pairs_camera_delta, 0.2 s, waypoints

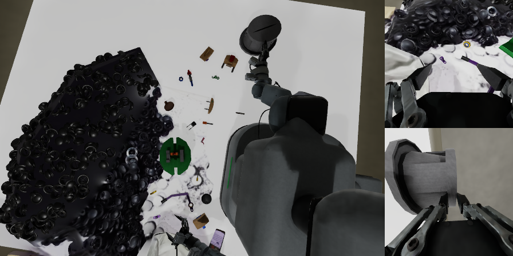R 431 -506 1101, 14 -98 11, 0 -12 -99, 21. L -122 527 1020, -73 -27 63, 43 -89 12, 101. Camera 1187, 0 -12 -99

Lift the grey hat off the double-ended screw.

R: position x=+7 y=-2 z=+7 rotation rx=+0.2 ry=+0.2 rz=+0.6 grip=-21
